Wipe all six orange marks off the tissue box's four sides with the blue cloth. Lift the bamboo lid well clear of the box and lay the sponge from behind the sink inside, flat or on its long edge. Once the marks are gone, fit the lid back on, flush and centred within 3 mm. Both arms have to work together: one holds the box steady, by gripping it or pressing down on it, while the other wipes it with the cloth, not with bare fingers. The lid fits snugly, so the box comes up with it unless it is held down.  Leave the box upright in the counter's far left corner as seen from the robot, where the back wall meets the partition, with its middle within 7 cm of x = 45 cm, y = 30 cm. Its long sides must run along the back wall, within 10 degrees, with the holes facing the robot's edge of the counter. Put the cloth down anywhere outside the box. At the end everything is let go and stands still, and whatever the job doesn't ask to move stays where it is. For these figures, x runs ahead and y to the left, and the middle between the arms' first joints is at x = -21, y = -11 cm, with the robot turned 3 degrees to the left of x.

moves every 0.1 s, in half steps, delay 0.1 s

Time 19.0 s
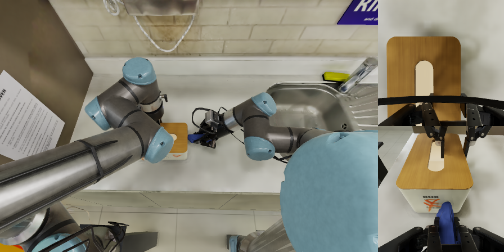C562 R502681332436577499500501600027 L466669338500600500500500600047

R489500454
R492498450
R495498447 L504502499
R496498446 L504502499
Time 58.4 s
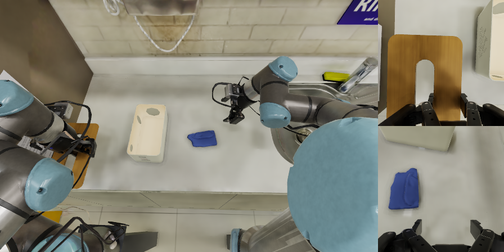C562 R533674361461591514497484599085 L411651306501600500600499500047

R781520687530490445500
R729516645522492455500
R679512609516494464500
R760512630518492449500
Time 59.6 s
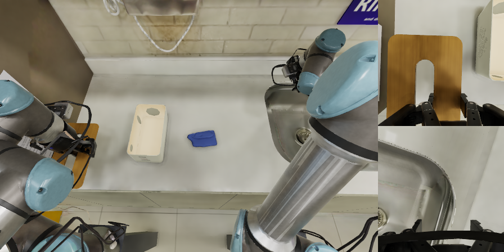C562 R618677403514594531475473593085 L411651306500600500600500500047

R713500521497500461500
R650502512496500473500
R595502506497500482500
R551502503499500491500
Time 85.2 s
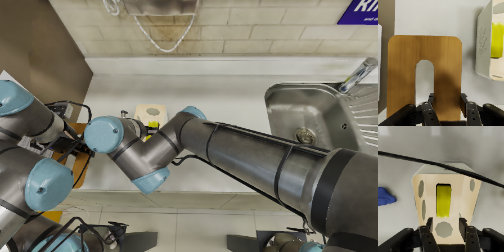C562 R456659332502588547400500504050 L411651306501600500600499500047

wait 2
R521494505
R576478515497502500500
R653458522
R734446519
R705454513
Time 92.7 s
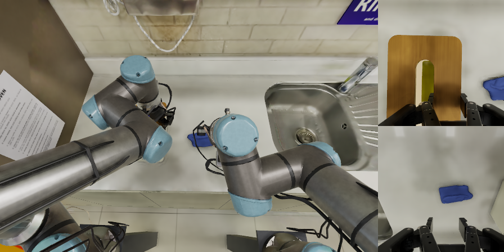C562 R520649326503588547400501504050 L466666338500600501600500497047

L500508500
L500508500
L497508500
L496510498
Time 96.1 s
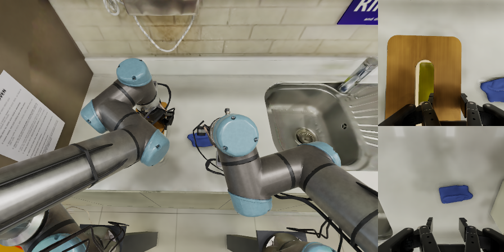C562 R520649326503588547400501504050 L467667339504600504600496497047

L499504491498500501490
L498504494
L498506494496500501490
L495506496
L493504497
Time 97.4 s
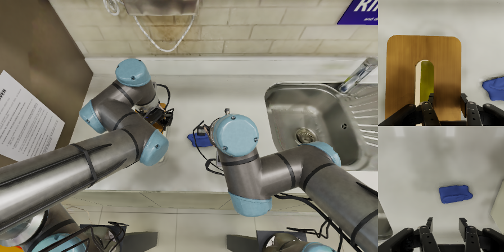C562 R520649326503588547400500504050 L466668338504600502600497498047

L499508498
L499508498
L499506498
L499506498
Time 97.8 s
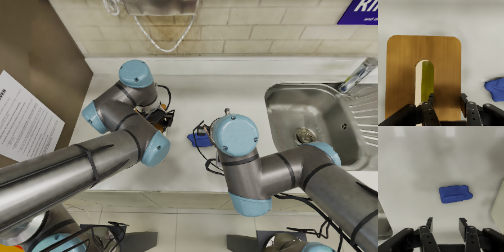C562 R520649326503588547400500504050 L465669338501600503600499498047

L499504498
L499504498
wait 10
L499502498498500497490
L499502498498500494490
L499502498498500494490
hold
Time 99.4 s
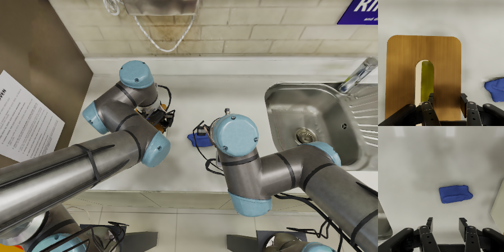C562 R520649326503588547400500504050 L466669338502600503600498498047

hold
L500500500500500500490
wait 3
L493498507500494500490
L489496515500490500490
L481496525500484500490
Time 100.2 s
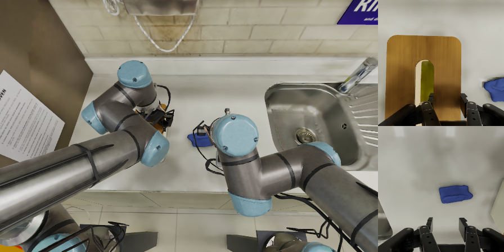C562 R520649326503588547400500504050 L466669338503600503600497498047

L474496533500480500490
L472496537500478500490
L470496541500476500490
L470496541500474500490
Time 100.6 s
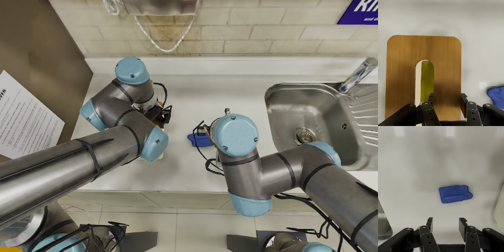C562 R520649326503588547400500504050 L463669341503600503600497505047

L470496541500474500490
L468498542500474500490
L468498542500474500490
L468498542500474500490
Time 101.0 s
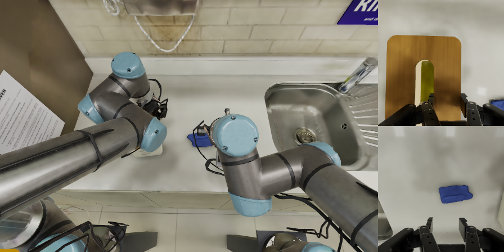C562 R520649326503588547400500504050 L459669346502600503599497516047

L468498542500474500490
L470496541500474500490
L470496541502474499490
L468496542502474499490
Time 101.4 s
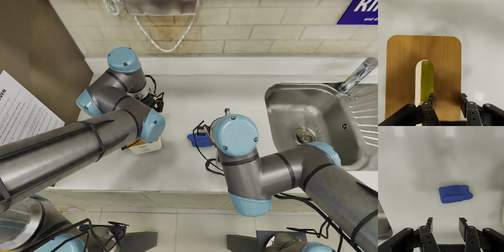C562 R520649326503588547400500504050 L456669351502600503596498526047

L469496544502474499490
L469496544500476500490
L469496544500476500490
L469498544500476500490
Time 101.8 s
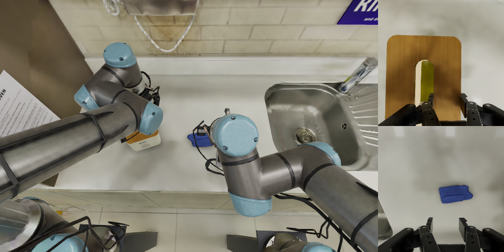C562 R520649326503588547400500504050 L452669356502600503593497536047

L468498542500474500490
L468498542500474500490
L470498541500474500490
L470496541500474500490
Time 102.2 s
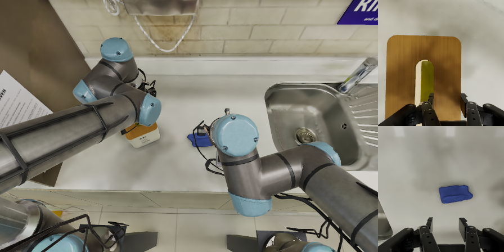C562 R520649326503588547400500504050 L449669360501600503589497546047

L470496541500474500490
L468496542500474500490
L468496542502474499490
L468498542502474499490
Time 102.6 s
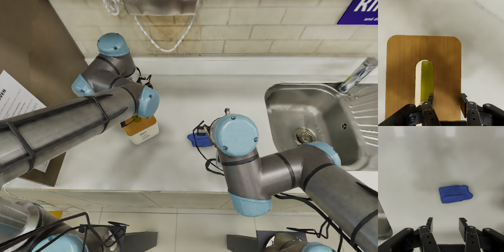C562 R520649326503588547400500504050 L445669365501600503584498555047

L468498542502474499490
L468498542500476500490
L468496542500476500490
L468496542500476500490
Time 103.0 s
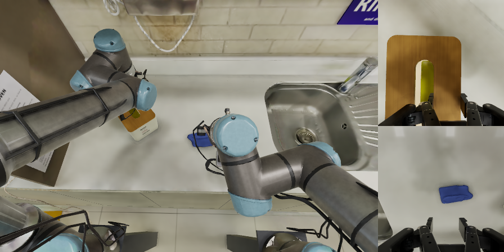C562 R520649326503588547400500504050 L442669370500600504577497563047

L468496542500474500490
L468496542500474500490
L468498542500474500490
L468498542500474500490
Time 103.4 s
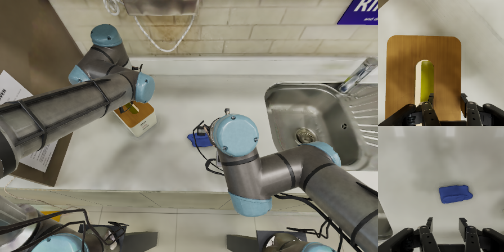C562 R520649326503588547400500504050 L438669375500600504570497571047

L468498542500474500490
L468498542500474500490
L468496542500474500490
L467496540500474500490
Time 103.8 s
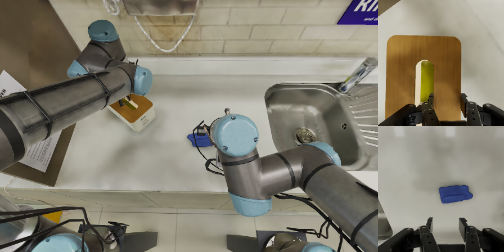C562 R520649326503588547400500504050 L434669379499600504562498578047

L467496540500474500490
L467496540502474499490
L468498542502476499490
L468498542502476499490
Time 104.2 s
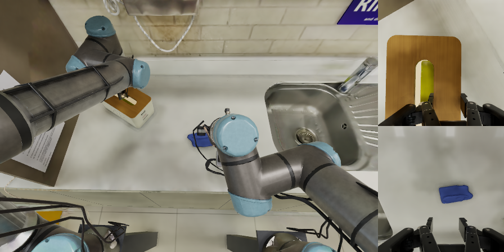C562 R520649326503588547400500504050 L431669384499600503554498584047

L468498542500476500490
L468498542500474500490
L468496542500474500490
L467496540500474500490
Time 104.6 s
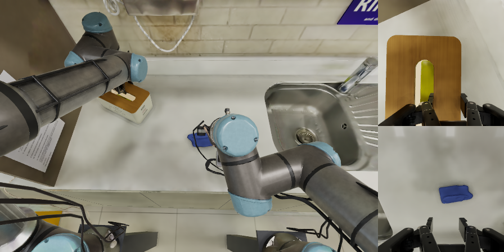C562 R520649326503588547400500504050 L427669389499600504545497589047

L467496540500474500490
L467498540500474500490
L467498540500474500490
L468498542500474500490
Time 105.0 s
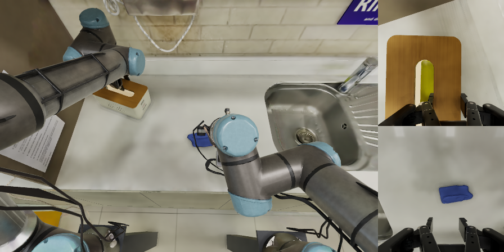C562 R520649326503588547400500504050 L424669394498600503535497594047

L468498542500474500490
L467498540500474500490
L467498540500474500490
L467498540500474500490
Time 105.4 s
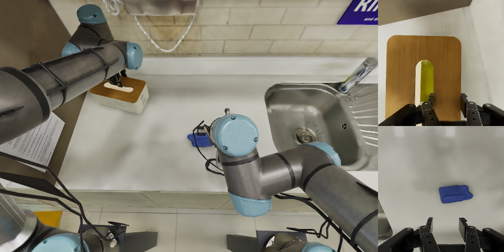C562 R520649326503588547400500504050 L420669399498600503525497597047

L467496540500474500490
L467498540500476500490
L467498540500476500490
L467498540500476500490
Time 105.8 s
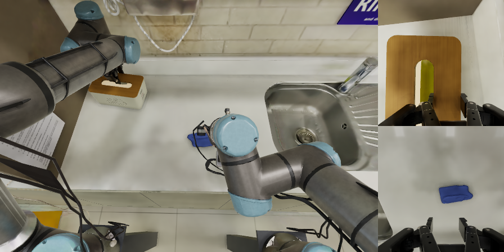C562 R520649326503588547400500504050 L417669403498600503515497599047

L467498540500474500490
L474500533500480500490
L480504524500484500490
L486504515500490500514
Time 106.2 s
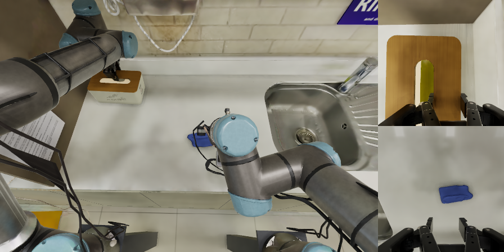C562 R520649326503588547400500504050 L413669408497600503505497600047

L491502509500494500513
L493500505500496500513
L494496502500498500513
L494484499500498500511
